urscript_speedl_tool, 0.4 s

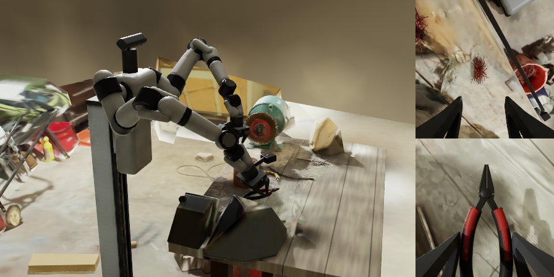R 190 758 1532, 46 84 28, 51 1 -86, 52. L 121 729 1913, 0 100 -1, -61 0 79, 43. Camera 819, 0 34 94, 100 0 0

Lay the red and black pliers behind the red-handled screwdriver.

speedl(in_tool([-0.022, 0.022, 0.071, -0.04, -0.02, 0.06]), a=5) # right
rq_move(224) # right
speedl(in_tool([0.000, 0.000, 0.000, 0.00, 0.00, 0.00]), a=5) # left
rq_move(130) # left
